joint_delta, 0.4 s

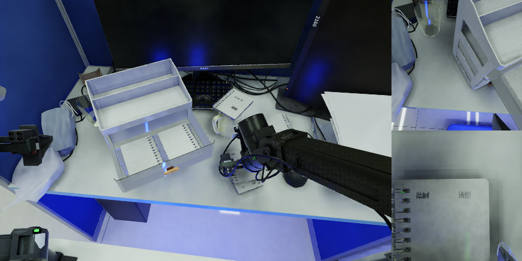R joints 28 87 49 -27 6 11, 305 -162 41, 38 10 -92, 27 -96 1, 87. L joints -61 44 78 -94 -42 -56, 157 275 295, 72 0 -70, 8 -99 9, 88. Camera -37 -57 616, 62 7 -78, 12 -99 0

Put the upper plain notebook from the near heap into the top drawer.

R496532493545495492501 L500500500500500500501
